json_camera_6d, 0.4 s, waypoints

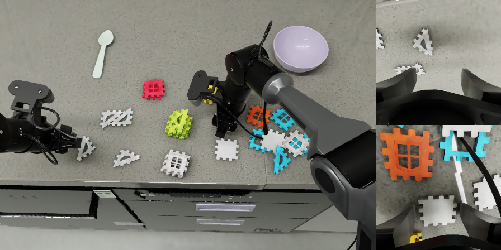R 92 -20 791, -10 48 87, -33 81 -48, 65. L -280 23 696, 17 1 99, -97 -16 17, 62. Camera 715, -3 -45 -89
{"right": {"position": [0.092, -0.020, 0.791], "rotation": [0.938, 0.339, -0.077, -0.333, 0.812, -0.480], "gripper": 0.065}, "left": {"position": [-0.280, 0.023, 0.696], "rotation": [-0.158, 0.987, 0.015, -0.973, -0.158, 0.166], "gripper": 0.062}}

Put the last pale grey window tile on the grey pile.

{"right": {"position": [0.107, -0.032, 0.753], "rotation": [0.898, 0.430, -0.097, -0.426, 0.788, -0.444], "gripper": 0.066}, "left": {"position": [-0.280, 0.023, 0.696], "rotation": [-0.158, 0.987, 0.015, -0.973, -0.158, 0.166], "gripper": 0.062}}
